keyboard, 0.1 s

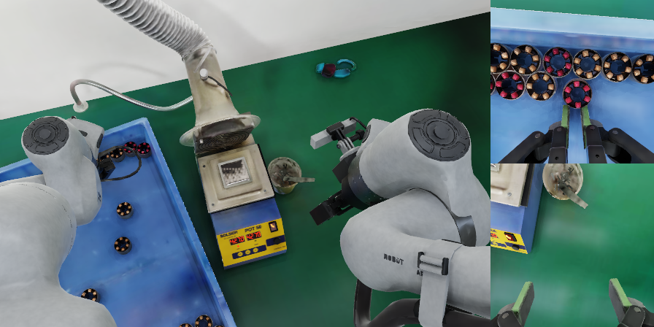R 177 720 337, -11 97 20, 86 -1 51, 90. L -353 870 457, -14 96 25, 85 -1 52, 18. Camera 893, 0 86 51, 100 0 0

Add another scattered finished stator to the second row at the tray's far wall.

L> f1 s1
